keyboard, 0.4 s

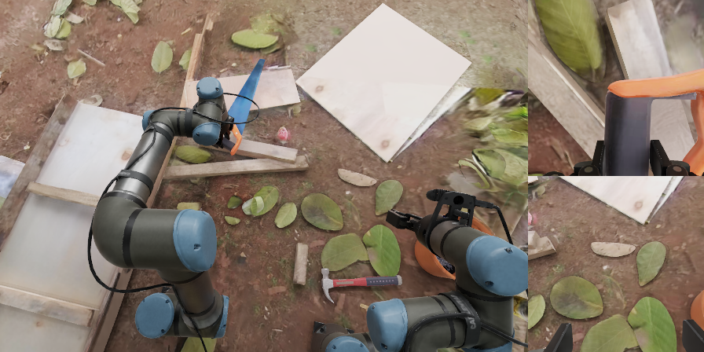R 368 709 177, 8 87 48, 98 2 -20, 88. L -158 995 549, 0 100 -1, 54 1 84, 40. Camera 1135, 0 93 38, 100 0 0

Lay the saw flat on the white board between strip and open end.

L> a34 r1 s1 i1 q4 x40
